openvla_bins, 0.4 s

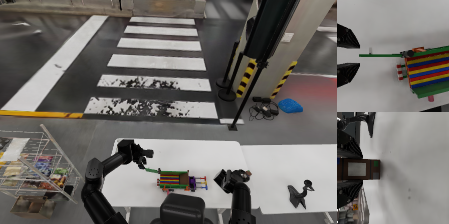R 628 517 1396, 79 15 59, -35 -68 64, 40. L -186 408 1304, 22 70 68, -19 71 -68, 27. Camera 1398, 3 -69 -72

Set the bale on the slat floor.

93 99 83 145 128 162 0 128 128 128 128 128 128 70
